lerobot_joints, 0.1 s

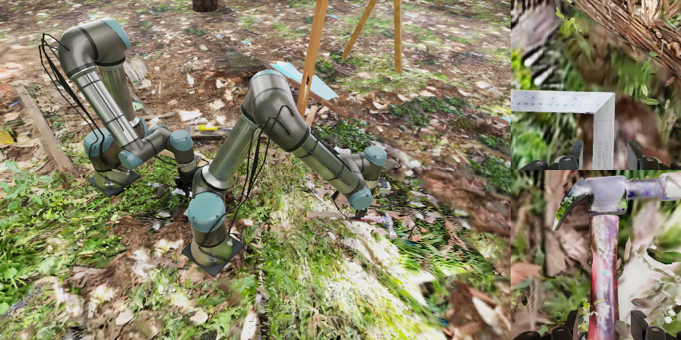R joints 42 -60 106 -136 -90 -168, 493 -648 48, 0 0 -100, -87 -50 0, 53. L joints 1 -84 140 -146 -90 74, 144 -53 57, 0 0 -100, 31 -95 0, 46. Camera -418 -825 1040, 59 45 -67, 61 -79 0
{"right_j1.pos": 42.4, "right_j2.pos": -59.9, "right_j3.pos": 106.1, "right_j4.pos": -136.4, "right_j5.pos": -90.0, "right_j6.pos": -167.5, "right_grip.pos": 60, "left_j1.pos": 1.3, "left_j2.pos": -84.1, "left_j3.pos": 140.5, "left_j4.pos": -146.5, "left_j5.pos": -90.0, "left_j6.pos": 73.8, "left_grip.pos": 52}

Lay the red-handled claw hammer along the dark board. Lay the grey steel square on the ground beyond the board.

{"right_j1.pos": 42.3, "right_j2.pos": -58.2, "right_j3.pos": 106.3, "right_j4.pos": -137.8, "right_j5.pos": -89.9, "right_j6.pos": -167.3, "right_grip.pos": 62, "left_j1.pos": 1.9, "left_j2.pos": -79.6, "left_j3.pos": 141.1, "left_j4.pos": -151.2, "left_j5.pos": -90.3, "left_j6.pos": 75.0, "left_grip.pos": 45}
